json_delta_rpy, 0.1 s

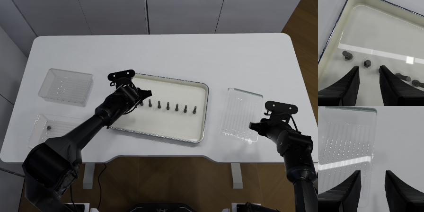R 279 -356 121, 56 -12 -82, -21 -98 0, 29. L 401 104 93, 48 5 -87, 19 -98 5, 25. Camera -14 -14 869, 44 2 -90, 1 -100 -2

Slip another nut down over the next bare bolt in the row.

{"right": {"grip": 0.30}, "left": {"position": {"x": -8.2, "y": 27.1, "z": 2.6}, "rotation": {"roll": 0.0, "pitch": -1.0, "yaw": 3.4}, "grip": 0.26}}
